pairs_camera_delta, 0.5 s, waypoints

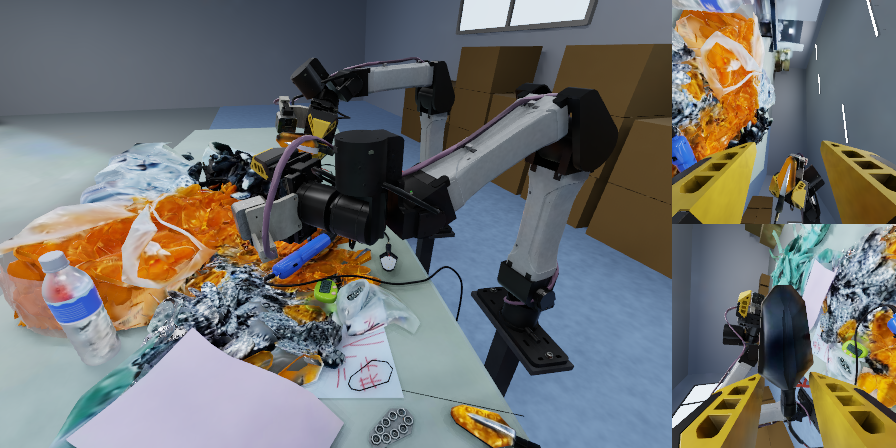R -41 -163 646, -11 75 -66, -24 62 75, 44. L -106 -52 464, -82 -27 51, -6 -84 -54, 66. Camera 503, -1 -87 -49

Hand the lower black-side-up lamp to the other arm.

R: position x=+6 y=-26 z=-20 rotation rx=-4.0 ry=-3.1 rz=+3.7 grip=-11 | L: position x=+15 y=-51 z=+51 rotation rx=-1.8 ry=+6.8 rz=+16.6 grip=+5
